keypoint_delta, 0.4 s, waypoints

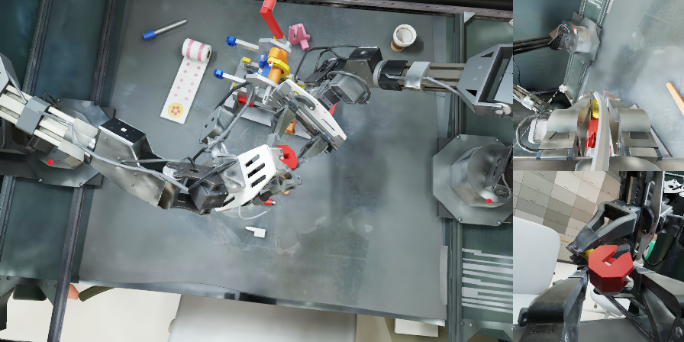R 46 642 143, -47 -34 -81, -73 -37 58, 42. L 62 632 101, 76 62 16, -57 77 -28, 7. Camera 919, 1 98 19, 100 -1 0

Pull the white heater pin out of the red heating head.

R500501500470484525531515476 L500502483502498500497505497
